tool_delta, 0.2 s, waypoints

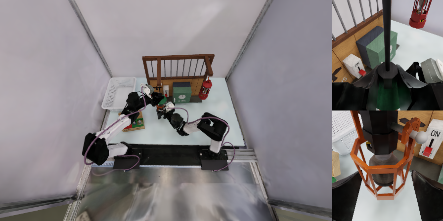R -49 801 490, -54 -3 84, 84 2 54, 84. L -48 659 498, 82 -1 57, 57 0 -82, 28. Camera 961, -2 86 50, 100 2 0

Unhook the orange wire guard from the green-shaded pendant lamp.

R490498502501497500501 L500500500500500500472
